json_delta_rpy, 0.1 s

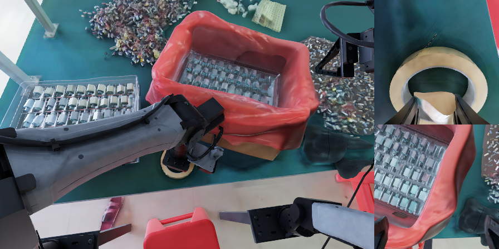R 280 -358 309, 47 -1 -88, -1 -100 1, 98. L 202 -25 41, -1 0 -100, -91 42 1, 37. Camera 63 0 547, 44 -10 -89, -12 -99 6

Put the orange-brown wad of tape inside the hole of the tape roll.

{"left": {"position": {"x": 0.5, "y": 1.0, "z": -4.2}, "grip": 0.36}}
